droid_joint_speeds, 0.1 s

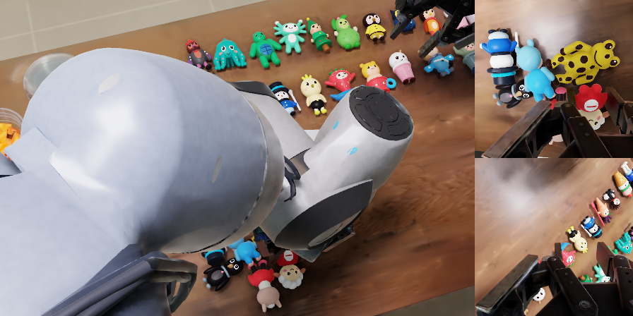R joints 2 -9 -18 -140 28 122 4, 441 -334 212, 2 46 -89, 59 71 38, 44. L joints -58 21 -2 -129 11 140 118, 265 -113 28, 2 20 -98, -12 -97 -20, 37. Camera -20 44 864, 47 -14 -87, -28 -96 0

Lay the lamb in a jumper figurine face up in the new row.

[0.00, 0.00, 0.00, 0.00, 0.00, 0.00, 0.00, 0.50, -0.10, -0.21, 0.06, 0.04, -0.09, -0.19, -0.77, 1.00]
